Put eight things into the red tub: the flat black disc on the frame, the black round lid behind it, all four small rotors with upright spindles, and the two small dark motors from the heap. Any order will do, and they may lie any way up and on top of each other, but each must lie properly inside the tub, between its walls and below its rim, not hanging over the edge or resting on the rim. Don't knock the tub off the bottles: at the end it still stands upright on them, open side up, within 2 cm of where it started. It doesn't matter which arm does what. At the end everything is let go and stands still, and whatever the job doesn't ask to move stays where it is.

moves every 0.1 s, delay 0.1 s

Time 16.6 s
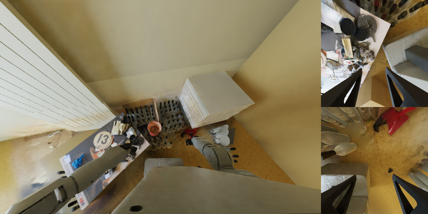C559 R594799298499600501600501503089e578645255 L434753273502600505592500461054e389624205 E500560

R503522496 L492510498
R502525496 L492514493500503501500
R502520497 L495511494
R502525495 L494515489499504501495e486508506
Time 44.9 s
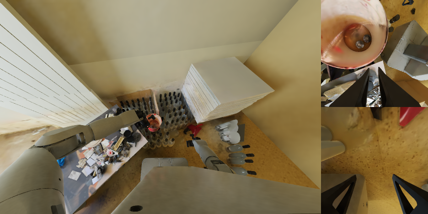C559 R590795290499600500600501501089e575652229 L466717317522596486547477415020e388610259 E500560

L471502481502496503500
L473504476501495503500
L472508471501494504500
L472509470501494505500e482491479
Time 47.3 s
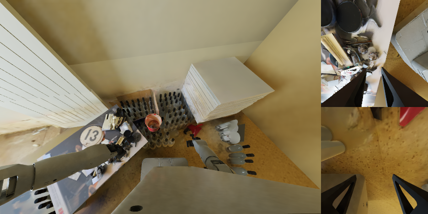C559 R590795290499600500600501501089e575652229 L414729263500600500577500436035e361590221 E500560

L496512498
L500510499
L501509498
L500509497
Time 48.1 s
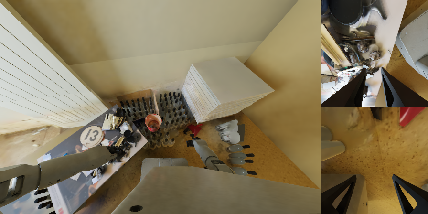C559 R590795290499600500600501501089e575652229 L411735262499600500577501437035e362593221 E500560

hold
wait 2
L501510499
L501516499
L503518499
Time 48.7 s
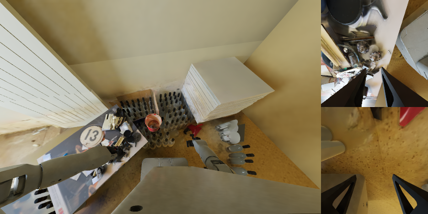C559 R590795290499600500600501501089e575652229 L411737262499600500577501437035e363594221 E500560

L504514499
L503509500
L501508501
L500508500
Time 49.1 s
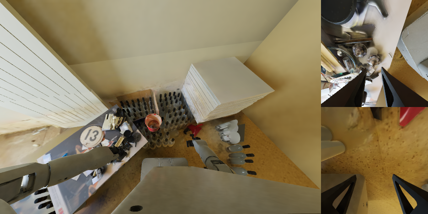C559 R590795290499600500600501501089e575652229 L412742262499600500577501436035e365598222 E500560

L500509500
L502509499
L502508500
L501506500
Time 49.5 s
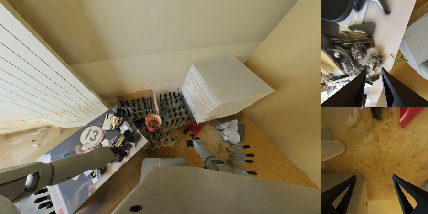C559 R590795290499600500600501501089e575652229 L412745262499600500577501436035e366600223 E500560

L500504500e502505496
L500502500e501504495
L500502497
L500501498
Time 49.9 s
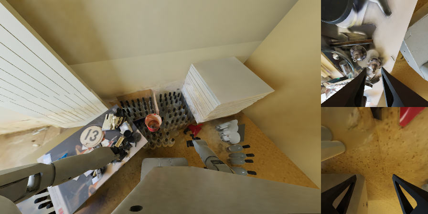C559 R590795290499600500600501501089e575652229 L412746262500600501577501437035e366601222 E500560

hold
hold
hold
hold
L500501500499499500465
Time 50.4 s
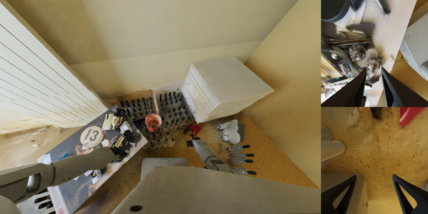C559 R590795290499600500600501501089e575652229 L412746261500600501577501436035e366601222 E500560

L500501500499499500465
L501501500500500500480
L501501500500500500491
L500501500500500500491
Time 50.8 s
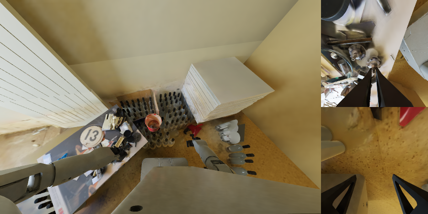C559 R590795290499600500600501501089e575652229 L412746261499600500577500436010e366600222 E500560

L500501500500500500491
L502479501
L502457502
L508457511
L505470523503500502491
L513482529505500502491
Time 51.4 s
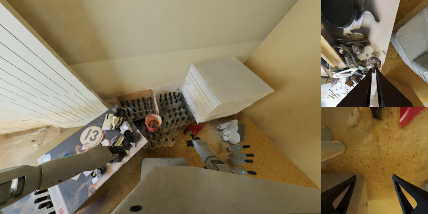C559 R590795290499600500600501501089e575652229 L414734262499600499577500436010e363595221 E500560

L527486526504501500491
L528488525503501500491
L526488527503501500491
L524487529503501500491
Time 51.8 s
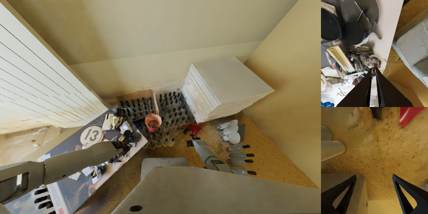C559 R590795290499600500600501501089e575652229 L422728272498600504577504436010e364596224 E500560

L523487529504501500491
L524487529504501500491
L525488527503501500491
L525488527503501501491
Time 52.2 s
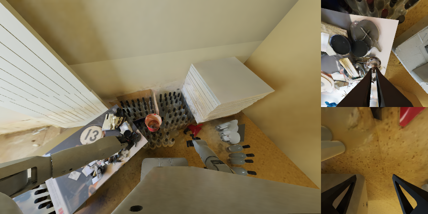C559 R590795290499600500600501501089e575652229 L431723283497600508576507436010e367600228 E500560

L525487528504501501491e509506522
L525487528504501500491e509504525
L525485533504501500491
L525484536505500500491
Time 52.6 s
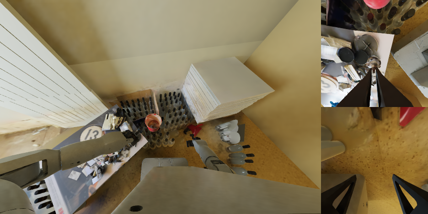C559 R590795290499600500600501501089e575652229 L440719291496599511575510435010e370602235 E500560

L525485533505500500491
L524488526503501501491e512503525
L523489526504502501491e512501528
L524487533505502501491
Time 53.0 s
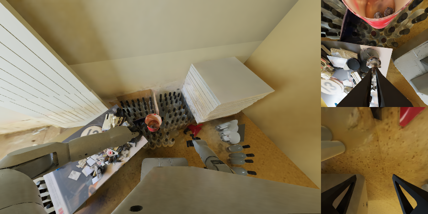C559 R590795290499600500600501501089e575652229 L449714302496599516575514435010e375605242 E500560

L523485540506501501491
L522488538505500501491
L521494531e517499531
L521496530502501500491e517496534
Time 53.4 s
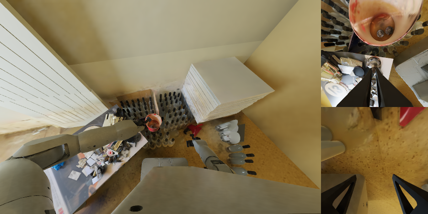C559 R590795290499600500600501501089e575652229 L458710315495598522574518435010e380607251 E500560

L521494537503501501491e519496534
L520491547506500501491
L521492544506500500491
L519500535504501500491
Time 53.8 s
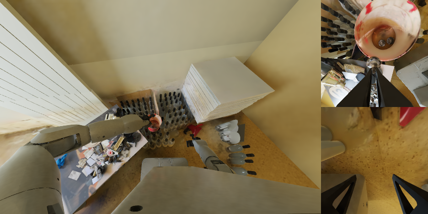C559 R590795290499600500600501501089e575652229 L465709327493597524574521436010e388607262 E500560

L517505532503501501491e522502524
L515515527503501501491e524504522
L515519527503501500491
L510526519
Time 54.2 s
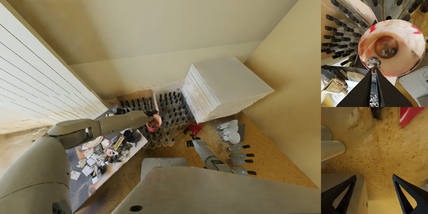C559 R590795290499600500600501501089e575652229 L471714338493596527573524435010e396609270 E500560

L504532509
L501536502
L500538498
L500534500e517521493
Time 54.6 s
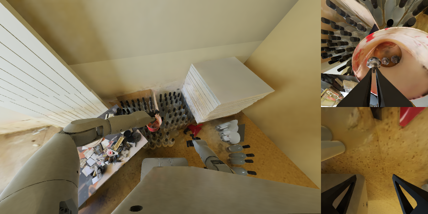C559 R590795290499600500600501501089e575652229 L473726342493595529573525436010e404614272 E500560

L500528501e515520491
L502524498
L502514498
L501511501
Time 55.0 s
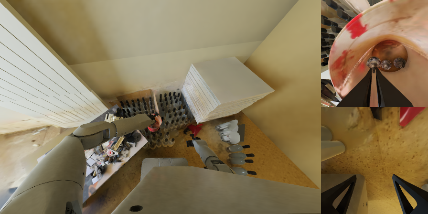C559 R590795290499600500600501501089e575652229 L472737341492596528572525436010e409620270 E500560

L500510503
L499511503
L500509501e506510494
L501508500e506510493
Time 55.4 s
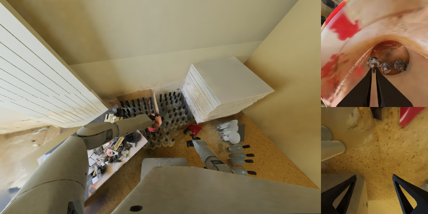C559 R590795290499600500600501501089e575652229 L472740342493595529572525436010e412621270 E500560

L500511496
L500510498
L500508501
L500504502500500500514
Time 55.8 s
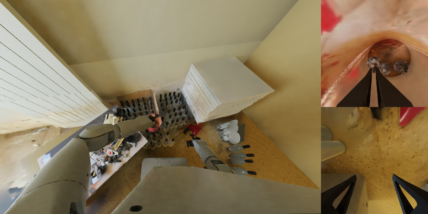C559 R590795290499600500600501501089e575652229 L472744341493596528572525436010e414624268 E500560

L500501502501500500513
L499500502501500500511
L499500502
L499500502
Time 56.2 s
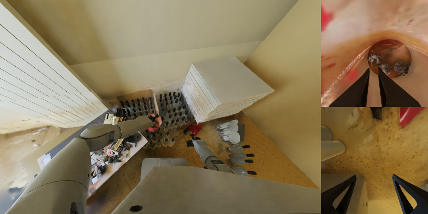C559 R590795290499600500600501501089e575652229 L472744341493596528572525436021e414624268 E500560

L499500502
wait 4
L500477500
L500455500
L498442501
L492443503
